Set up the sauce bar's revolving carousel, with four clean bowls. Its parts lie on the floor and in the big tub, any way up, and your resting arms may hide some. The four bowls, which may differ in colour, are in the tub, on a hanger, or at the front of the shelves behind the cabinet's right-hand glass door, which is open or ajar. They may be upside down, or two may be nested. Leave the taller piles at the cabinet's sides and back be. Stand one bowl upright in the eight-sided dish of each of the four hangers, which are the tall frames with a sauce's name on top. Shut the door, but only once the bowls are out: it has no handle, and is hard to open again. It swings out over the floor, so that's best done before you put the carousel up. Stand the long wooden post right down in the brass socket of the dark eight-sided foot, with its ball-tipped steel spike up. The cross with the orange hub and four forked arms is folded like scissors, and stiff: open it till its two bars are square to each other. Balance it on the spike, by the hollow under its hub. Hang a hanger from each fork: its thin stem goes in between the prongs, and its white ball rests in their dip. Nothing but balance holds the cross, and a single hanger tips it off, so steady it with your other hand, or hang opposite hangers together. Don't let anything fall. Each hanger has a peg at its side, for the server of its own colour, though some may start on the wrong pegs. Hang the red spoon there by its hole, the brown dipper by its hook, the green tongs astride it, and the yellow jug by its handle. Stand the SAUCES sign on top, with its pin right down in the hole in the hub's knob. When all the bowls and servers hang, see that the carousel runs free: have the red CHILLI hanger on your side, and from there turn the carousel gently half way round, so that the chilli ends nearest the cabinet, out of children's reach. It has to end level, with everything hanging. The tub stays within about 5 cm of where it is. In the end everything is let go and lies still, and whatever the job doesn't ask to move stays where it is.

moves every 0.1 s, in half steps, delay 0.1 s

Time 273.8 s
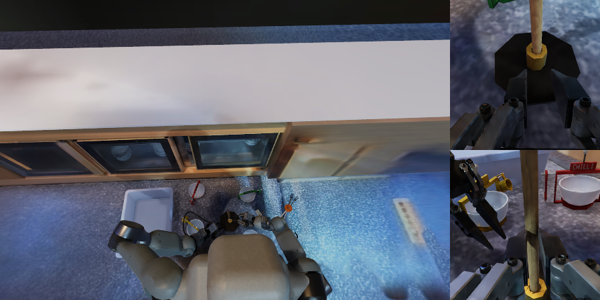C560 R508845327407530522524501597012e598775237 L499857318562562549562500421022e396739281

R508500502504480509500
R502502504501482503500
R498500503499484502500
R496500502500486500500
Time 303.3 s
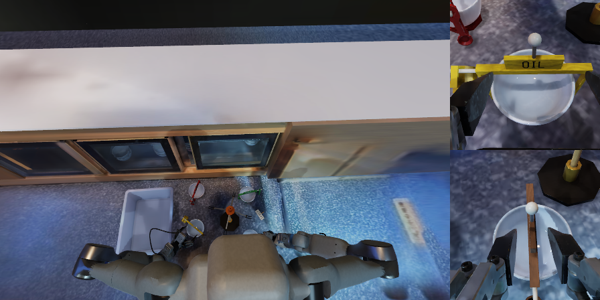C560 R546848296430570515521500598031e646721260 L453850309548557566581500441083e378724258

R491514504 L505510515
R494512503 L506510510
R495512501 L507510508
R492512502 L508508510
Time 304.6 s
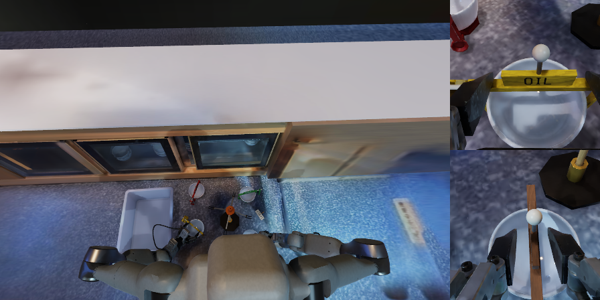C560 R542853297430570515522500598031e643727262 L456853314548557566581500441083e380729256

R500500500500500500469 L498500499500500500460
R500500500500500500480 L498500499500500500460
R500500500500500500495 L498500499500500500460
R500500500500500500495 L498500499500500500460
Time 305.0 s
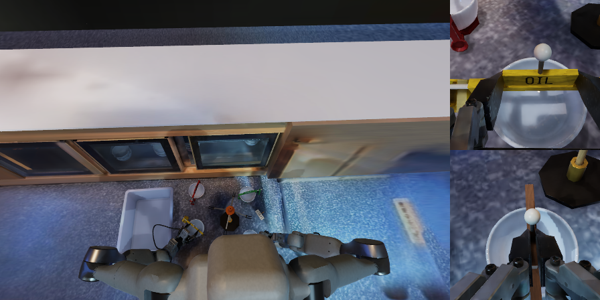C560 R542853297430570515522500598006e643727262 L456853314548557566581500441062e380729256

R500500500500500500495 L500500500500500500460
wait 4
R500480500 L500482500
R500460500 L500464500
R502438517 L509444512500504500490
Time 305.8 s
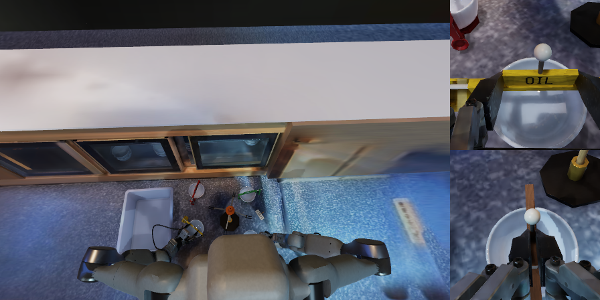C560 R543851296431571515522500598006e644725262 L455852313548558566581500441062e379727256

R500426535 L521434524501508498490
R507414564503502502495 L537426547502516497490
R512408583 L550428562502524497490e490468494
R513412589 L557418582505528496490e494474499
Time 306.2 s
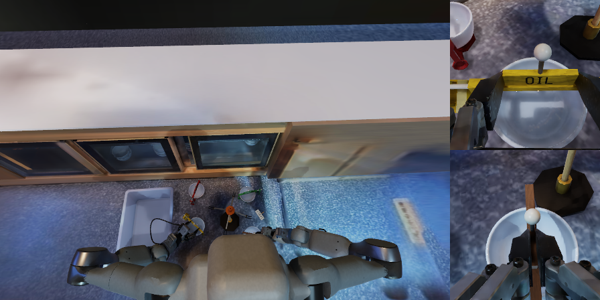C560 R545838303431571514522502598006e647717260 L459842317554560560574499433062e376719254

R513420584503502502495 L558414587505530496490
R508440558 L550422580506526497490
R506456545 L543432569505522499490
R501476522 L536452546503516499490
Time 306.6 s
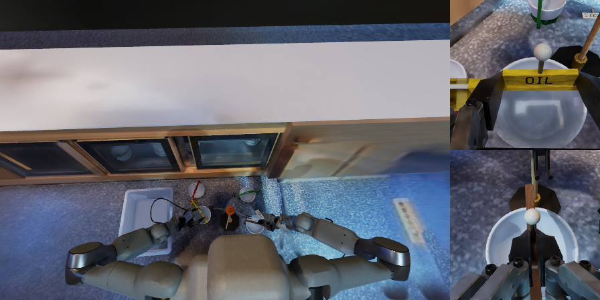C560 R548825316431570516523501597006e649711259 L469828330566558548559499420062e375715256

R499486513 L528460539504512498490
R497492505 L517476522502506497490
R497492505 L508488514
R499492506 L504494505
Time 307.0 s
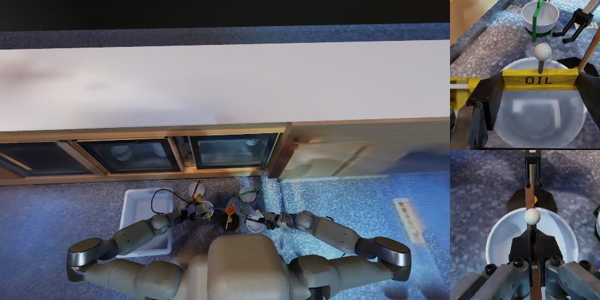C560 R548824317431570516523501597006e649710259 L473823335569558544554499416062e376715258

R499492506 L506494506
R499496506 L506494506
R498496503 L506494506
R498496503 L506494506
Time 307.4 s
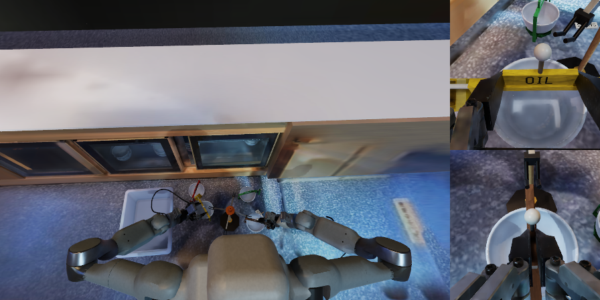C560 R548824317431570516523501597006e649710259 L473823335569558544554499416062e376715258

R498496503 L506494506
R498496503 L504494505
R498496503 L502496504
R498496503
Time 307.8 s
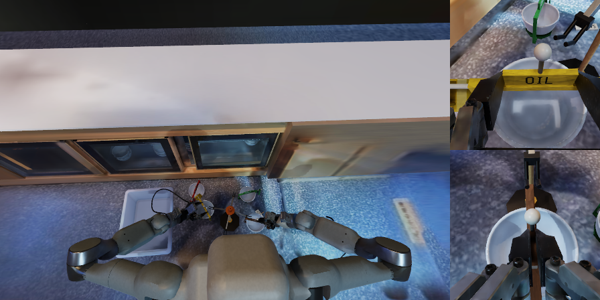C560 R548823317431570516523501597006e649710259 L473823336569557544554499416062e376715258

R498496503
R499496502
hold
hold
hold
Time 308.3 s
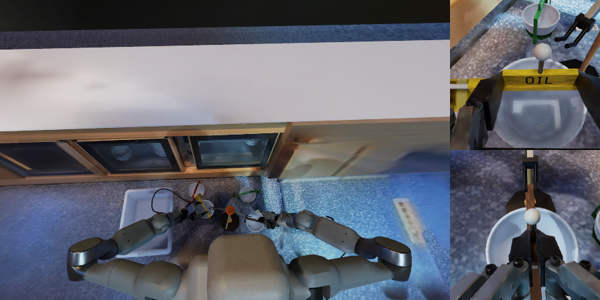C560 R548823318430570516523501597006e649710259 L473822336569557544554500416062e376715259

hold
R484500504 L515502497
R467500509499502502495 L531504495498500503490
R462498510 L534504490
R470500508 L528500491
R478502506 L517502494
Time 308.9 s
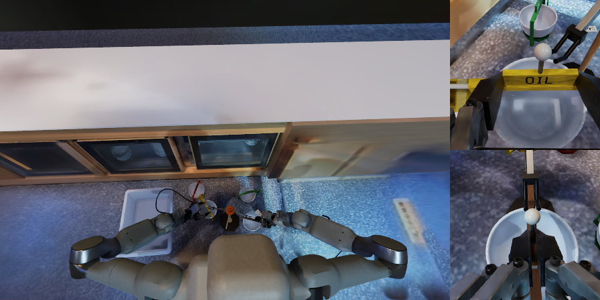C560 R542823319430569516524501597006e648713261 L478823336569558544554500416062e377717260

R481500505 L517504491
R484502504 L516506488
R484504504 L514510487
R489504503 L509510489
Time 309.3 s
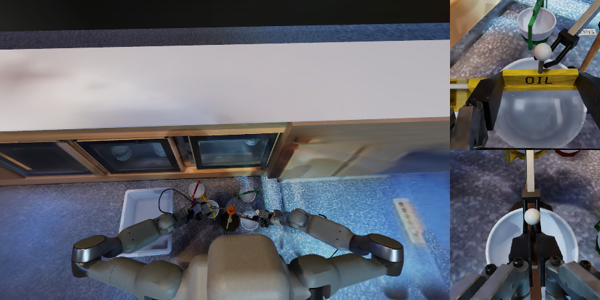C560 R539823320430569516524501597006e647715263 L481822336568558544554500416062e377718261

R492508502 L506512490
R491512504 L508514491
R495510501 L506514490
R498512499 L500516493
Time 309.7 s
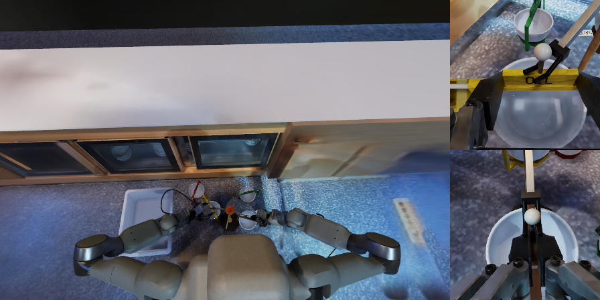C560 R537824321430569517524501597006e647717264 L484823335569558544554500416062e378719262

R499516497 L497518494
R499512497 L497514494
R499508495 L497510494
R500506496 L496508495
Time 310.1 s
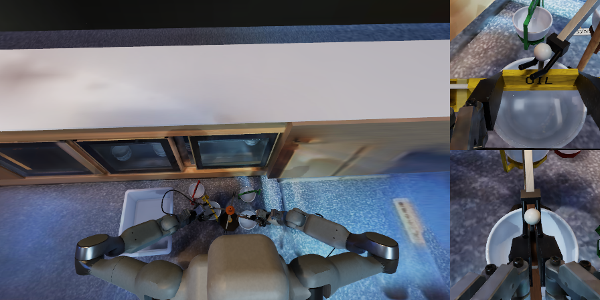C560 R536825321430569517524501597006e646718265 L484825335569558544554500416062e378720263

R500506496 L497508494
R500506496 L497508494
R500506496 L499506495
R499506495 L498504496
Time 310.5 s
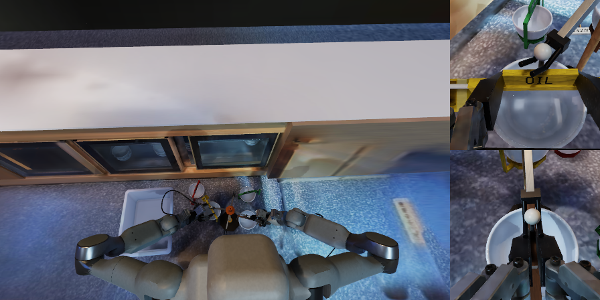C560 R536825321430569517524501597006e646718265 L484825335569558544554500416062e378720263

R500504496 L498504496
L498504496
L498504496
L498504496
L498504496
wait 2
R501500498500502500518 L498502499500500500518
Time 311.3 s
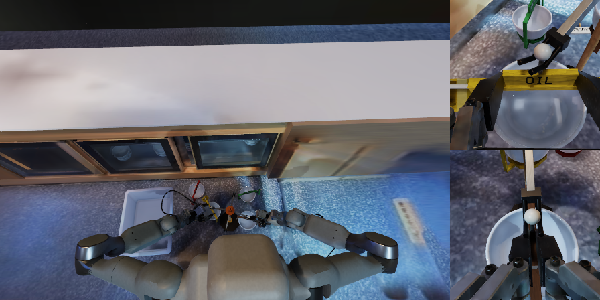C560 R536826321430569517524501597006e646718265 L484825334569558544554500416062e378720263

R501500498500502500518 L498502499500500500518
R499502497498500499515 L498502499500500500516
R501502498 L498502499500500500505
L498504499
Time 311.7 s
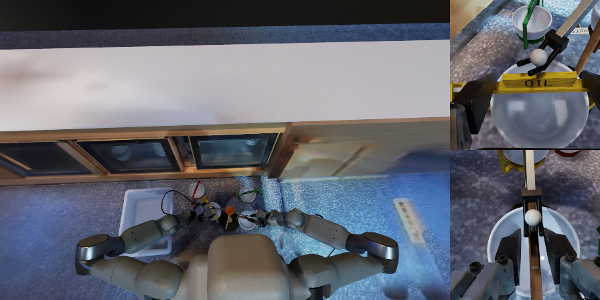C560 R536826321430569517524501597022e646718264 L484825334569558544554500416078e378720262

L498504499
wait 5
R513488498 L486490492
R526476495 L474480485
R538462494 L462468478
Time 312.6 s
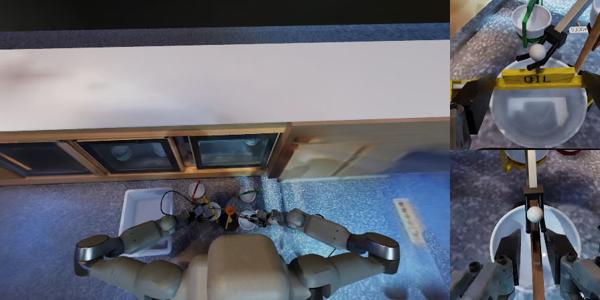C560 R538825320430570516524502597023e647716263 L482825333569558543554500416078e377719261

R540454495 L460460477
R533452503502508501500 L458470492500494500500
R525456508502516501500 L460484505500488500500
R510462518503530499500 L464504530501480498500
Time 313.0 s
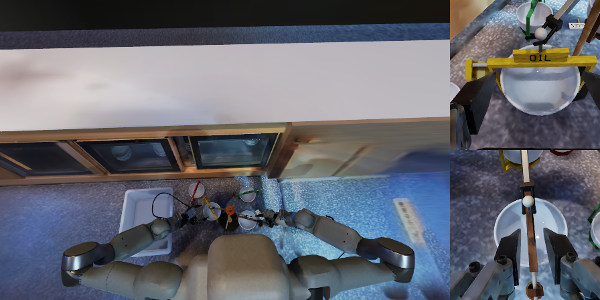C560 R546816319431570519529502596023e650708258 L473820330567559545556500417078e374712255

R500468528501540498500 L462524545500472500500
R487476541499542502500 L456526563500468500500
R489484563499544502500 L450516573501466498500
R486494584500546500500 L444504583502464501500
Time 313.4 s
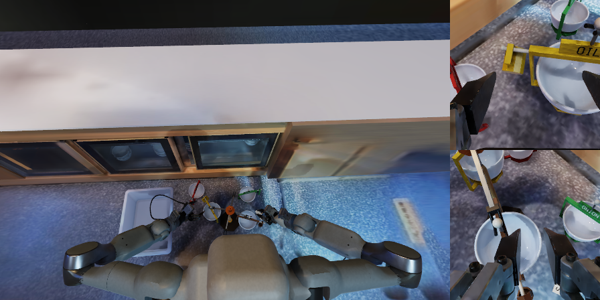C560 R547811328440570539556501583023e650705256 L465824340557558558572499430078e375714255

R482496598502548501500 L447500583502466501500e506524501
R480508597502546501500 L457506574503470499500e510532503
R486520591503544499500 L456518567503468499500
R492542569501540498500 L466542550500472500500
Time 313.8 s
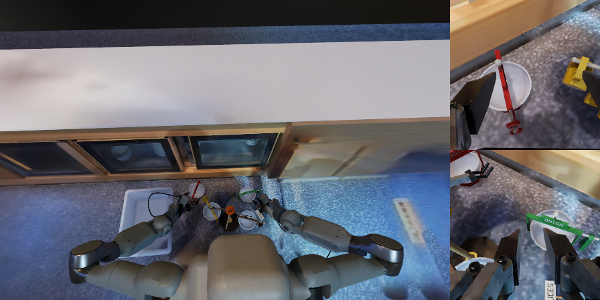C560 R545812348458570558581501558023e646718264 L454825356541558571587500450078e377719257

R495562553500536500500e457592526 L475556539500476500500
R497586533500530500500e452594514 L481568524500478500500
R501604522497528501500 L483568518500480500500
R505602512498524499500 L488556512500486500500
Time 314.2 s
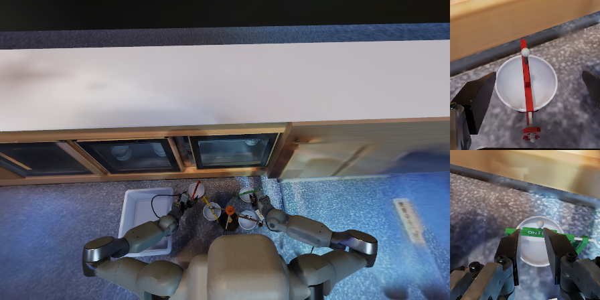C560 R543825358473570566593501537023e637735270 L450837363528557577594500466078e381729261

R507590511498522499500 L489542510500490500500e519538499
R507570504498516499500 L490520508500494500500e510522494
R505552503498510499500 L494506503
R504528500 L495496504
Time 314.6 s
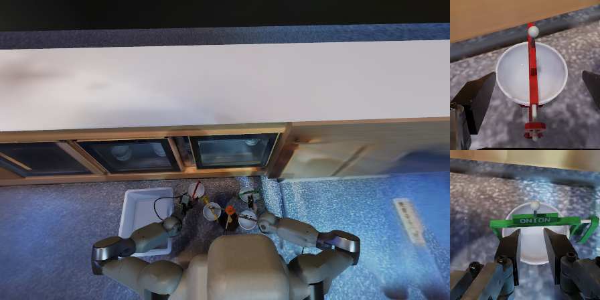C560 R543840360482570569597501525023e629746271 L449844364524558578596500471078e385735262

R504512498 L498496503
R504504498 L498496503
L498496503
L498496503
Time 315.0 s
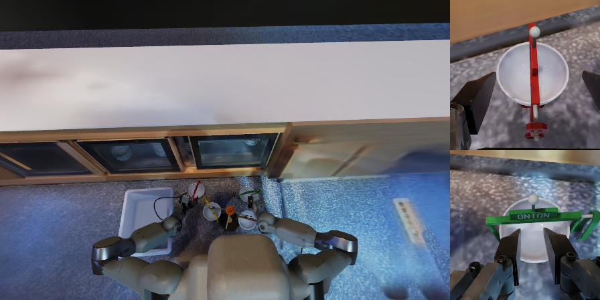C560 R543843360483570569597501523023e628748272 L449844364524558578596500471078e385735262

hold
hold
hold
R500506507501500498540 L501506510500500500460
R498512515501500498540 L505514519500500500460
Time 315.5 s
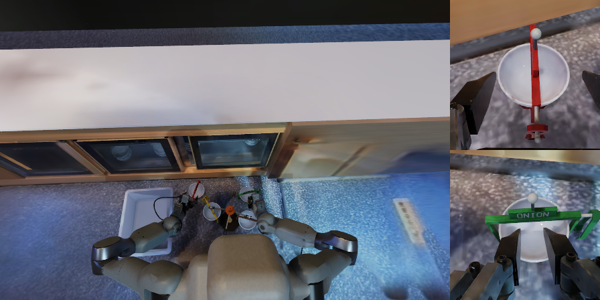C560 R544843360483570569597500523028e628748272 L449844364524558578596500471073e385736263

R496514519500500500540 L507518527500500500460
R497510521502500501531 L508518530500500500479
R497510521502500501519 L506518529502498501490
R494512522500498500509 L505516526
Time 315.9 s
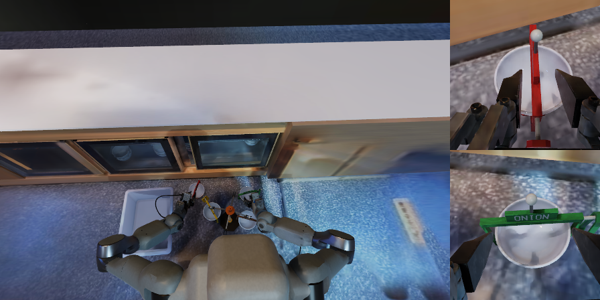C560 R543846363483570569597500523078e626750273 L450848369524558578596500471030e388739265

R496512523 L506518529
R499512522 L506520534
R497514521 L507518532
R494514522 L504516525
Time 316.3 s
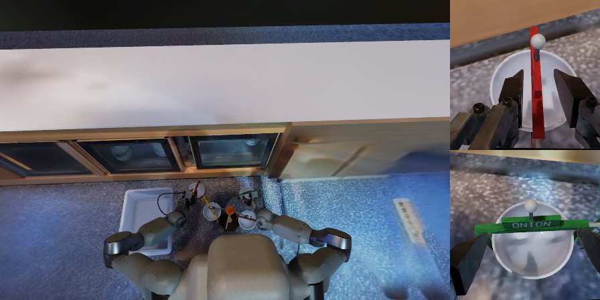C560 R543849366483570569597500524083e624751275 L452852374523557579596500471028e391743268

R495514520 L501512522
R497508512 L501506514
R498504511 L502502508
R495504513
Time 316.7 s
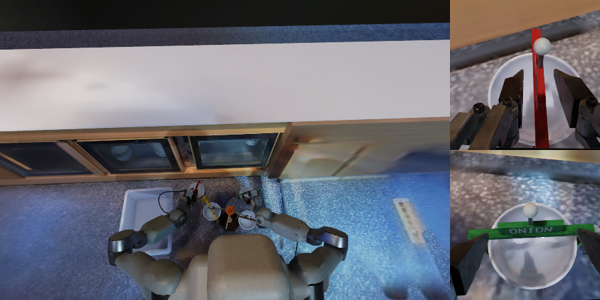C560 R542852369483571569597500524083e621753276 L452854377523557579596500472028e394744270

R494506515
R495508513
R496506514
R497502510
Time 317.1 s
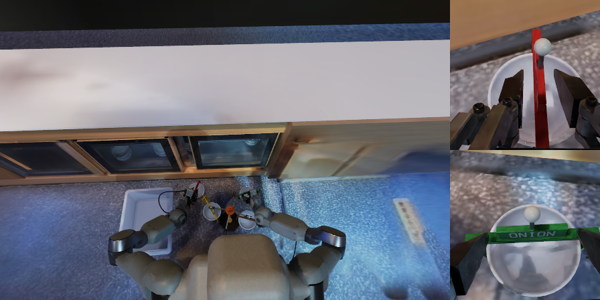C560 R542854371483571569597500524083e620754277 L452854377523557579596500472028e394745271

R498498508
R497496505
R495496504
R495496504
R495496504
R498496503
R498496503
R498496503
R498496503
R498496503
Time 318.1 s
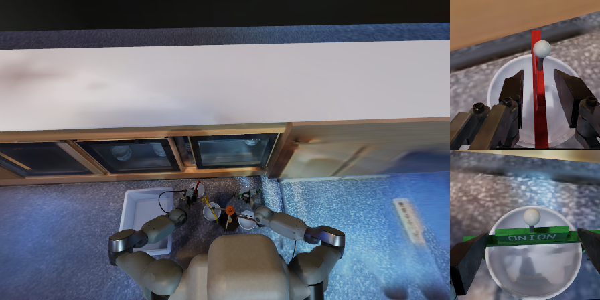C560 R541854372483570569597500524083e619754277 L453854377523557579596500472028e394745271

hold
hold
hold
R500500500502500501460 L500500500500500500472
R500500500502500501460 L498500499500500500472
